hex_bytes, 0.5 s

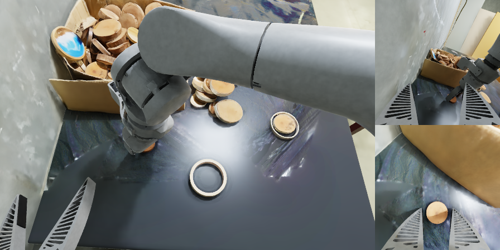R -74 570 223, -13 98 15, 75 0 66, 66. L -192 405 63, -4 34 94, 93 -32 16, 119. Camera 592, 6 90 43, 100 -6 0

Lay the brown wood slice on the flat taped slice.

8007FE7FF80F7F08069DA800800800800800800034
